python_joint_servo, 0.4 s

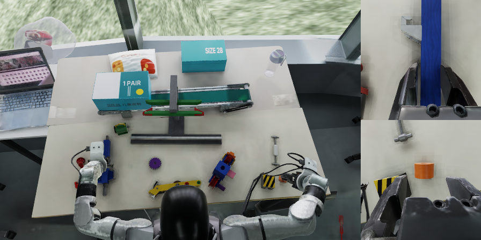R joints -38 -99 60 36 101 50 35, 195 -404 52, 33 14 -93, -36 -90 -26, 51. L joints -35 77 -24 20 -77 52 -1, 317 333 18, 51 3 -86, 6 -100 0, 24. Camera -30 8 1063, 45 0 -90, -3 -100 -2
right.servo_j([-0.661, -1.722, 1.045, 0.636, 1.766, 0.879, 0.610])
right.gripper.move(0.051)
left.servo_j([-0.615, 1.353, -0.425, 0.346, -1.336, 0.916, -0.011])
left.gripper.move(0.024)

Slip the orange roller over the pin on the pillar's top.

right.gripper.move(0.052)
left.servo_j([-0.616, 1.370, -0.421, 0.361, -1.331, 0.917, -0.019])
left.gripper.move(0.000)
